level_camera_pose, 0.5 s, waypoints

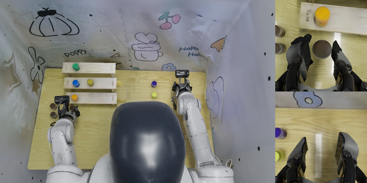R 240 1178 499, 0 64 76, 100 -1 1, 55. L -347 1182 353, -5 71 70, 100 -1 9, 35. Camera 1288, 0 93 36, 100 0 0
R560795375500564576600499501055 L413795338495571570600499509035

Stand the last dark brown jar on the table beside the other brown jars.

R560794375500564576600500500054 L389806325493571570600500510022
